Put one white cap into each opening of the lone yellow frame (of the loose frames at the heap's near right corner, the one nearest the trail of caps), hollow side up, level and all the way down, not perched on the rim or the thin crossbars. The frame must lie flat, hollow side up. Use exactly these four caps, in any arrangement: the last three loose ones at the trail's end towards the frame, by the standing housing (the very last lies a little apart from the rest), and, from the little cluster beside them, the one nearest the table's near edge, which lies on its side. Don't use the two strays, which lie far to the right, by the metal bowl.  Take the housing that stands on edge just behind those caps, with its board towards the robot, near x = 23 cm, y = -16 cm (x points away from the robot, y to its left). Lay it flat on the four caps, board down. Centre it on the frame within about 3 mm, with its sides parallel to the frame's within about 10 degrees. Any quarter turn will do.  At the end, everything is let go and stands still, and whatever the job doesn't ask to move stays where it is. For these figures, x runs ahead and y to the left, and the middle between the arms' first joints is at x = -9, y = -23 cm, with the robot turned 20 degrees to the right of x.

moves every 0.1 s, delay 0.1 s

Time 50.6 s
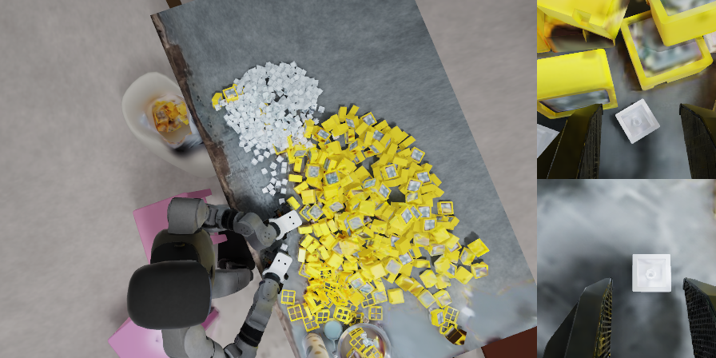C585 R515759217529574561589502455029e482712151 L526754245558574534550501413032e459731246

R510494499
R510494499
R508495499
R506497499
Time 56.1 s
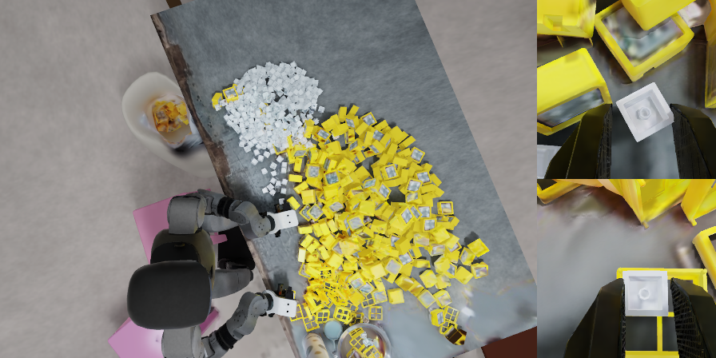C585 R523760179568573492490499400018e459722151 L524756244567573513518501402024e457730258

R502506502 L495506490497543499490
R501504501 L492505489498543499490
R501501501 L492504487499542499490
L485506478501537500490
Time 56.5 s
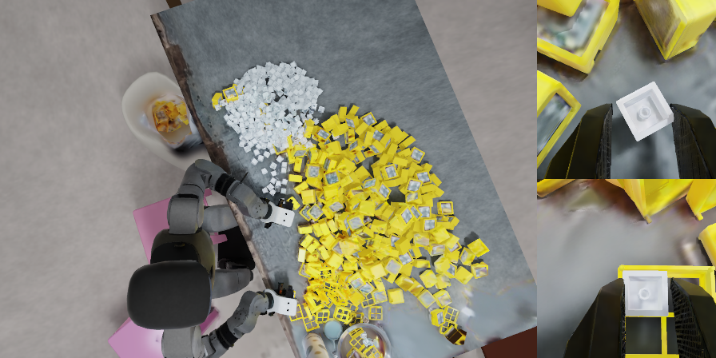C585 R523762180568573492490499401018e459722152 L521758240563573474464498407024e457721276

L481506471503533500490
L486511479503520500490
L494515493502509499490
L502511502
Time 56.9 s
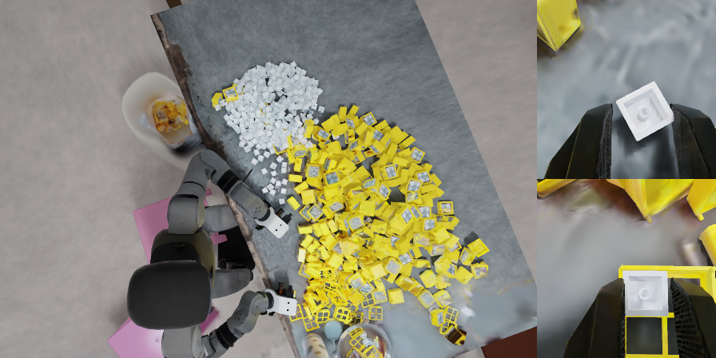C585 R523762180568573492490499401018e459722152 L514762231548575454433497426024e460717281

L505504506
L505501507
L504501507
L504500507
